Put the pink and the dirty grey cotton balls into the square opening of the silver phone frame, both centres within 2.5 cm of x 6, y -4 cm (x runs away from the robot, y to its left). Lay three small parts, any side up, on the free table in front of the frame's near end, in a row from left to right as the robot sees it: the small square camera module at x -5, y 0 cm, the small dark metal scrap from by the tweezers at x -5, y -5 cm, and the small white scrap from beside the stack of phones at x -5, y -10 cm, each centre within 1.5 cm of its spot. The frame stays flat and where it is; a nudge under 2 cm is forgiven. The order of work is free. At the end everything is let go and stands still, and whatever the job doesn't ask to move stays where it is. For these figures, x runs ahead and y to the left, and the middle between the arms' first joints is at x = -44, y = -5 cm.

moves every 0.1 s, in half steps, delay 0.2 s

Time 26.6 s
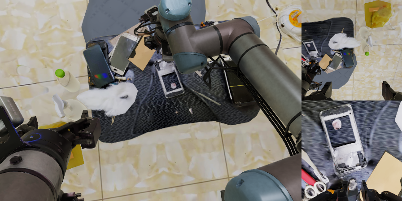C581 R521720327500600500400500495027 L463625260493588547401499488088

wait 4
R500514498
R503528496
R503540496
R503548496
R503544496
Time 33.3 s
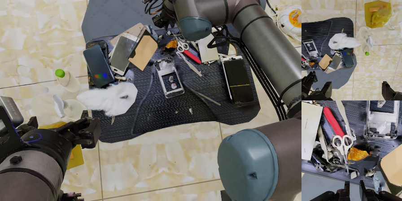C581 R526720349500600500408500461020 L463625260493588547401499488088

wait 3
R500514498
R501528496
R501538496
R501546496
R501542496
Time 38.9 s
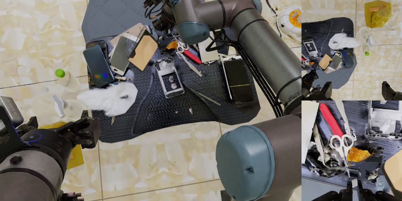C581 R526723347500600500408500461011 L463625260493588547401499488088

R489466302
R490482282
R490492270
R491496264
R491500264
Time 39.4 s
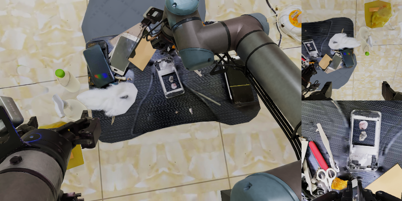C581 R524716321500600500408500461011 L463625260493588547401499488088

R491502264
R493514278
R493526292
R496548335
R496566374
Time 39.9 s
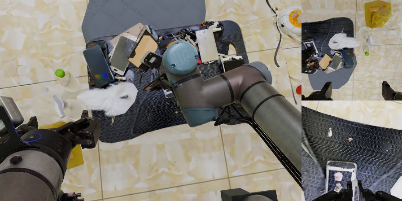C581 R523716287500600500408500461011 L463625260493588547401499488088

R497566418
R497562453
R498546473
R500532486
R499520492
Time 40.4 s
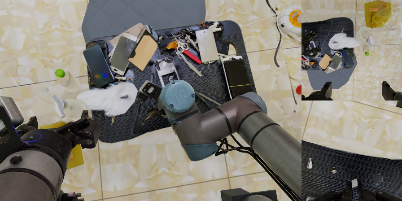C581 R523724272500600500408500461011 L463625260493588547401499488088

R499512496
R499506496
R498504498
R500504498
R500502498
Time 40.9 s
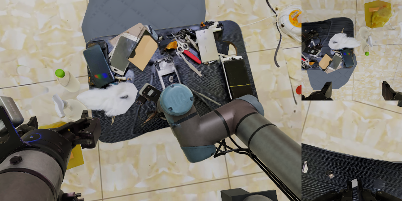C581 R523726271500600500408500461011 L463625260493588547401499488088

R500502498500500500514
R500500500500500500513
R500476500500500500513
R500452500500500500513
R518406499500500500509
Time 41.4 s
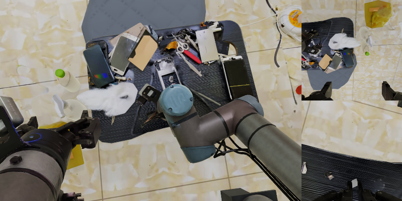C581 R523727271500600500408500461015 L463625260493588547401499488088

R536366502
R575344500
R609334499
R642342498
R667352496
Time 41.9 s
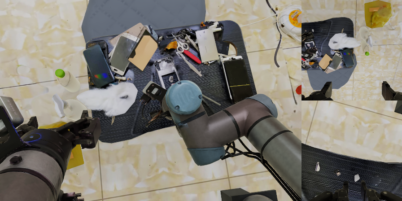C581 R528711271500600499408500461024 L463625260493588547401499488088

R681368495
R688382492
R674398491
R655412490
R623432491
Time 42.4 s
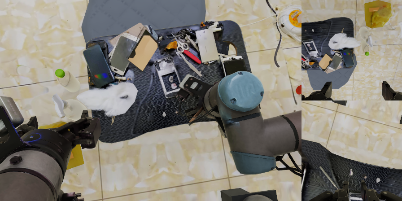C581 R553690271500600500408500461024 L463625260493588547401499488088

R594448493
R561466496
R537478498
R520486499
R510492500
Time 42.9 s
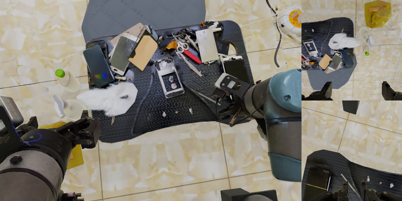C581 R569682270500600500408500461024 L463625260493588547401499488088

R506494501
hold
hold
hold
R496502501
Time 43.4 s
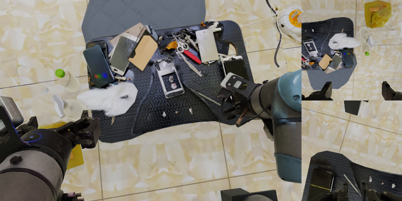C581 R570681270500600500408500461024 L463625260493588547401499488088

R496504499
R496504499
hold
hold
hold
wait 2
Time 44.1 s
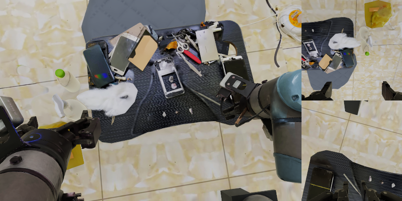C581 R570681270500600500408500461024 L463625260493588547401499488088

hold
hold
hold
hold
hold
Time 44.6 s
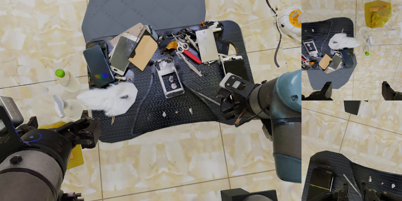C581 R570681270500600500408500461024 L463625260493588547401499488088

hold
hold
hold
hold
hold
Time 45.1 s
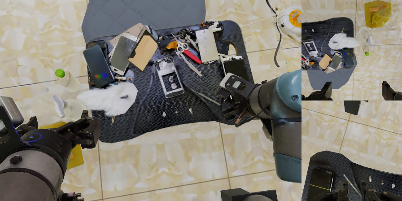C581 R570681270500600500408500461024 L463625260493588547401499488088

hold
hold
hold
hold
hold
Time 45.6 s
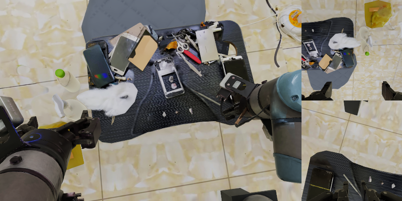C581 R570681269500600500408500461024 L463625260493588547401499488088

done
